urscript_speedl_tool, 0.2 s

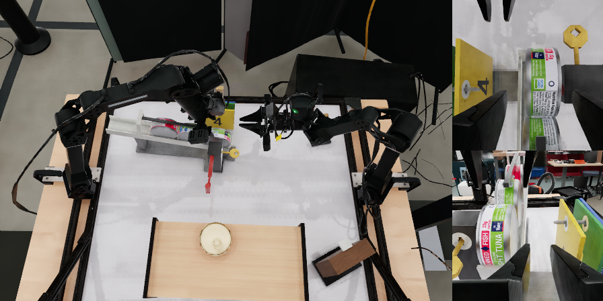R 67 910 494, -98 18 7, 7 1 100, 15. L -30 870 461, 39 92 -4, -8 0 -100, 50. Camera 1066, 1 92 40, 100 -1 0

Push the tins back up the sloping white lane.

speedl(in_tool([0.014, -0.056, 0.012, 0.01, -0.08, 0.01]), a=5) # right
rq_move(207) # right
speedl(in_tool([0.000, 0.000, 0.000, 0.00, 0.00, 0.00]), a=5) # left
rq_move(94) # left
